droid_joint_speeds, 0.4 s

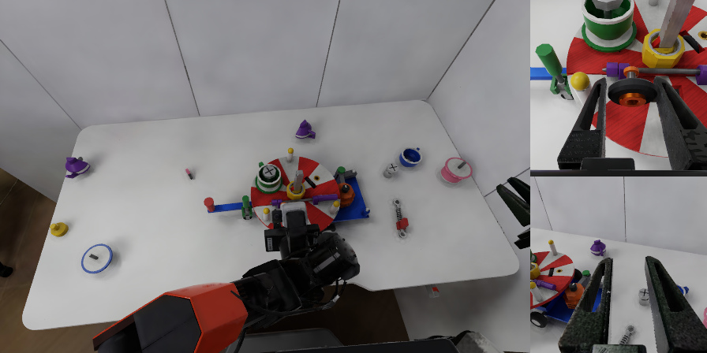R joints -51 66 -19 -57 71 11, 250 -365 290, 94 35 0, 35 -94 -1, 22. L joints -66 117 -73 2 60 -44, 296 -6 135, 92 3 -39, 4 -100 1, 34. Camera 73 61 688, 51 -5 -86, -9 -100 0

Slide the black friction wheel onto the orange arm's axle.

[0.00, 0.00, 0.00, 0.00, 0.00, 0.00, 0.76, 0.02, 0.05, 0.09, -0.17, -0.01, 0.04, 0.79]
